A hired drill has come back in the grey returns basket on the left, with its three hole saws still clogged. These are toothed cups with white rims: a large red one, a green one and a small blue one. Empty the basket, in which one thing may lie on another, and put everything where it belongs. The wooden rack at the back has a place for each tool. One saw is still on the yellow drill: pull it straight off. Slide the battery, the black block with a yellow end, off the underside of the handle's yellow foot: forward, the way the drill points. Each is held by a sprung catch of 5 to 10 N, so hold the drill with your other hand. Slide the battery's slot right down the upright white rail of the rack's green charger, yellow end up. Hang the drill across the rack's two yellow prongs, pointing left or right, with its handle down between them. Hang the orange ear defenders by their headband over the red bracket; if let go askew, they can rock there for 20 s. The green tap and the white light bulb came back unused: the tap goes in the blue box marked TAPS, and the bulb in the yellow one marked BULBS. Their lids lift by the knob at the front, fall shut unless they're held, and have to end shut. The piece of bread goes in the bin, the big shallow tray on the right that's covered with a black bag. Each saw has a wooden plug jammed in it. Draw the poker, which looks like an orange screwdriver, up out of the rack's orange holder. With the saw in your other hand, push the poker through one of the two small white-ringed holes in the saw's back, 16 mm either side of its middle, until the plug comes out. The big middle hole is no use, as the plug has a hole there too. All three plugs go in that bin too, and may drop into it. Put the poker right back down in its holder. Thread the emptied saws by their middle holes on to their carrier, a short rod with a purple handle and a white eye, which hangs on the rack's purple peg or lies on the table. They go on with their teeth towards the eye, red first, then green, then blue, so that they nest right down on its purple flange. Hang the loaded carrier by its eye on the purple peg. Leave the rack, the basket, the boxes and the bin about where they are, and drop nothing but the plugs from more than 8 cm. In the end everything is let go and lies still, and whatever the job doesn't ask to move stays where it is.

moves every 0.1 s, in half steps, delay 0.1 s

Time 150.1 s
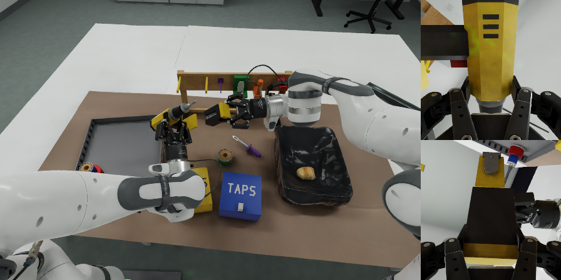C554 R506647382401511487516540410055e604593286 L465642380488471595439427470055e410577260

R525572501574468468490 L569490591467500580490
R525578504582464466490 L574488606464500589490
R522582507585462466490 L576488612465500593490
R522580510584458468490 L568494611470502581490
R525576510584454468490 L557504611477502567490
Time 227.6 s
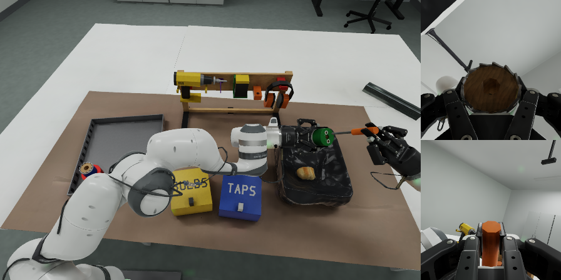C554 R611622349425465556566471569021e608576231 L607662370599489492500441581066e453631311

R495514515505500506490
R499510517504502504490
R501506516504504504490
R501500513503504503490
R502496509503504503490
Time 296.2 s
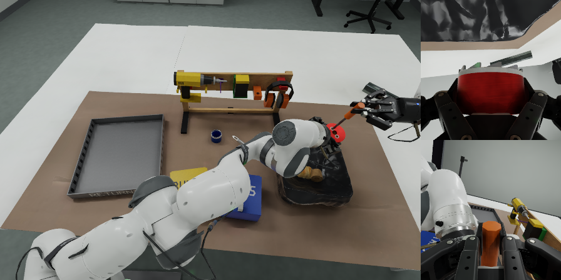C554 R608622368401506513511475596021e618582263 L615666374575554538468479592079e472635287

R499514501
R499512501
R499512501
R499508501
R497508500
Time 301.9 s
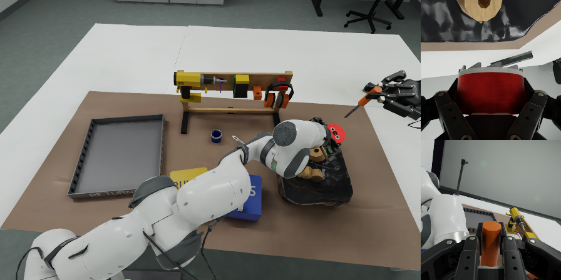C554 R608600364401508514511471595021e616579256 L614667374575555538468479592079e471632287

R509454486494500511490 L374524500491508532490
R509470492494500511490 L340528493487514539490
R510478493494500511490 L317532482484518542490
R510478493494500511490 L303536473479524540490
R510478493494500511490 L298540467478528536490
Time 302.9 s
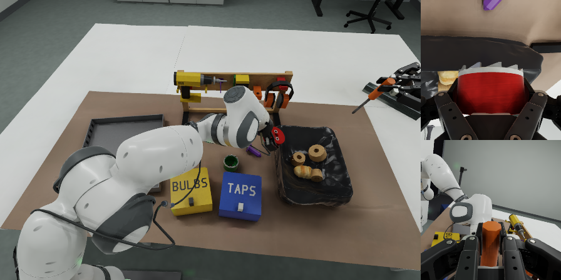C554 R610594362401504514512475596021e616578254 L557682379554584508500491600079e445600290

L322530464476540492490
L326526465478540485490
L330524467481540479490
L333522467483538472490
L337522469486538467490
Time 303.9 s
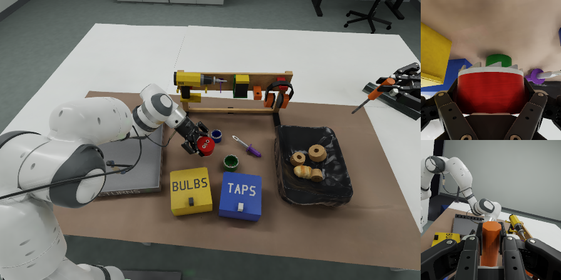C554 R610594363401504514512475596021e616579254 L490697376567564463545504589079e420594301

L479574492500508479490
L509574495499504487490
L520570495499502490490e525534531
L520552501503500492490e521528524
L518538508505500493490
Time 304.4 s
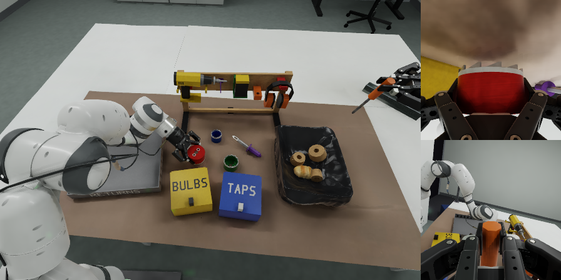C554 R610594363401504514512475596021e616579254 L485710374570559459548504588079e418598307

L515524511506500495490
L514516512506500495490
L514510512506500495490
L514506512506498495490
L512506511506498495490
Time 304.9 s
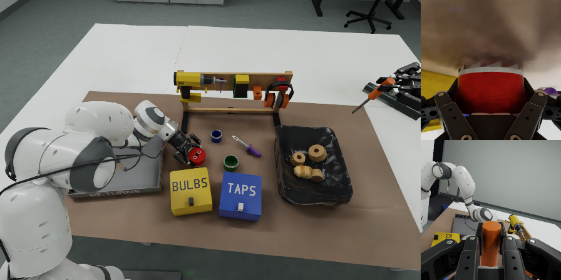C554 R610594363401504514512475596021e616579254 L486713374570559459548503587079e420600309

L512506511506498495490
L514506509505500493490
L511506506
L507504505
L503502503
hold
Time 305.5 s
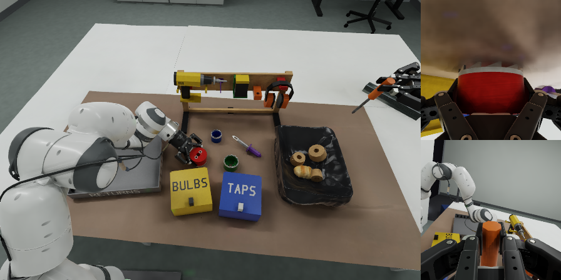C554 R610594363401504514512475596021e616579254 L487714375571558461548500588079e421601309

hold
hold
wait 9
L500500500500500500514
L500500500500500500509
L500500500500500500509
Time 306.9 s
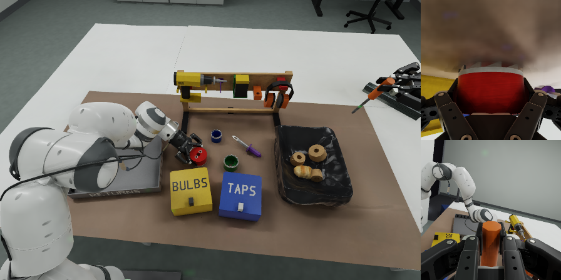C554 R610594363401504513512475596021e616579254 L487714375571558460548500588082e421601309

L500500500500500500506
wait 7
L485488508
L472476514
L456454523
L442438528
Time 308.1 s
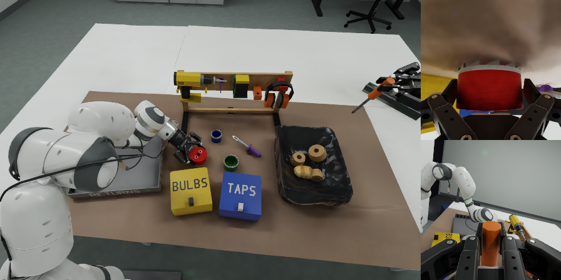C554 R610594363401504513512475596021e616579254 L485712377572557461548499588088e420600309

L439416525
L440400519
L457376503501498513463
L476360492502492520463
L512348468508484536464
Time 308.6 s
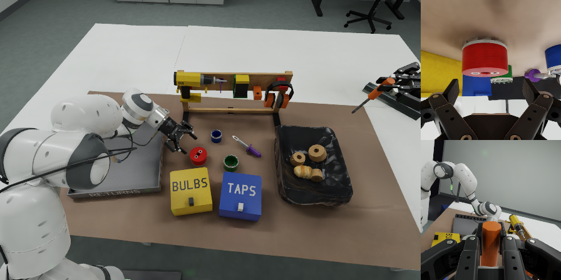C554 R610594363401504513512475596021e616579254 L477695384572558462547498588070e416596304

L541344447514478549481
L567350443521474556500
L579354445527472557500
L585380472529478550500
L585406504529484544500
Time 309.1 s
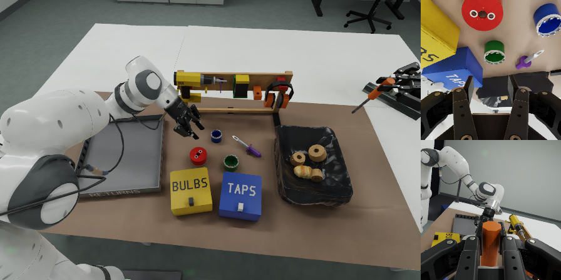C554 R610594363401504513512475596021e616579254 L491666379554581479537500593050e416585287

L597464536525496537500
L614506561524504532500
L625552567520510528500
L634584568516512526500
L640610554513516526500
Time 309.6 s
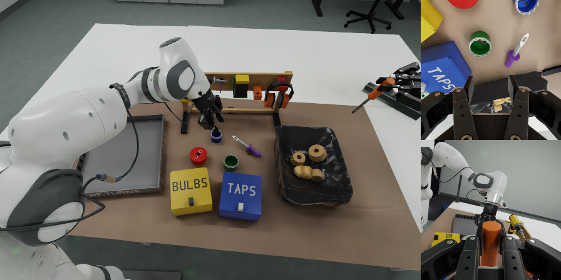C554 R610594363401504513512475596021e616579254 L511664383537592488542495591050e425589288

L645620542513518526500
L646622527513518526500
L644620516511518525500
L627604512510516523500
L608586513509514522500
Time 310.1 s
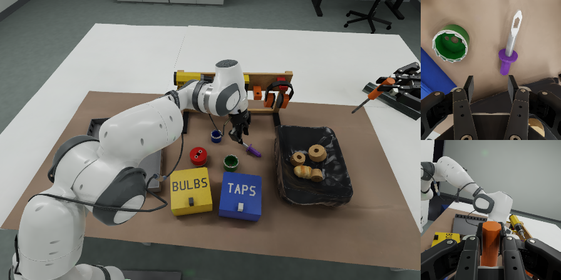C554 R610594363401504513512475596021e616579254 L537689383521597488556498583050e444607301

L580560517508508517500
L560540522508504512500
L534518526507500507500
L514500525507496505500
L503490524507494505500
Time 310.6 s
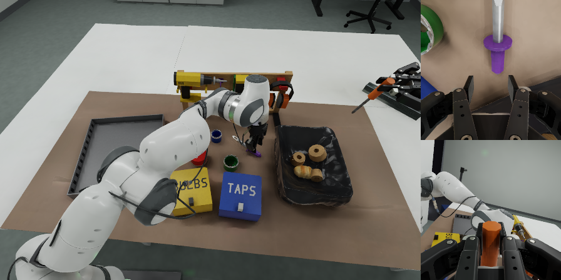C554 R610594363401504513512475596021e616579254 L549700382515598487562501578050e455624305

L496486520507494505500
L493486519507494505500
L493488517506492503500
L495492512503494503500
L497496508
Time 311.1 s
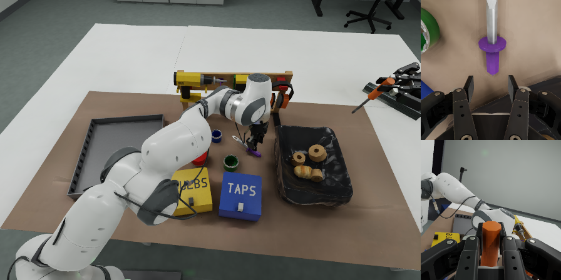C554 R610594363401504514512474596021e616579254 L549698384513599490561500580050e455626306

L497500506
L500502506
hold
hold
hold
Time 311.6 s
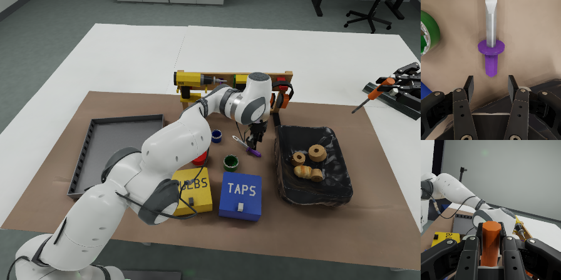C554 R610594363401504514512474596021e616579254 L549698385513599490560500580050e455627306

L502498496
L502498496
L502498496
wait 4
L500516497
L504534496
L507556493
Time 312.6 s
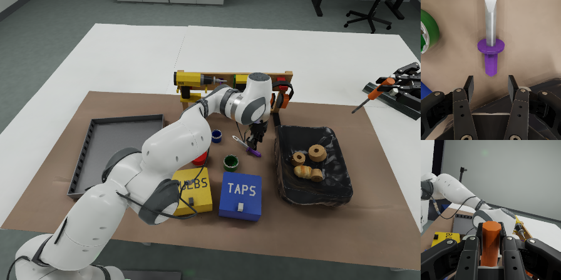C554 R610594363401504514512474596021e616579254 L549699385513599490560501580050e456628307

L510574493
L512574495
L512566495
L509548495
L507532496
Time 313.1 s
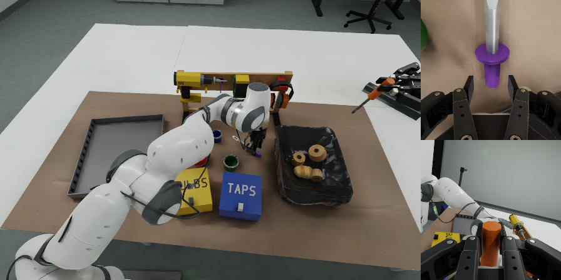C554 R610594363401504514512474596021e616579254 L550711384512599489560502580050e457631307

L507518496
L506510497
L506508497
L506508497
L506506497
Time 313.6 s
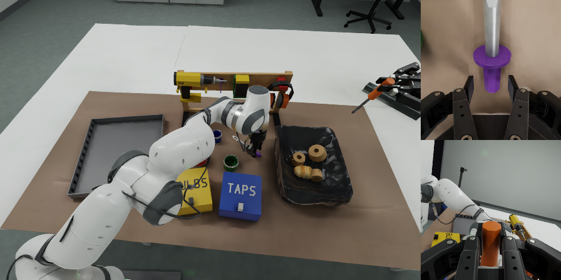C554 R610594363401504514512474596021e616579254 L551712384513599489560501580050e457631307

L503506497
L500504497
hold
L494496500
L496494498
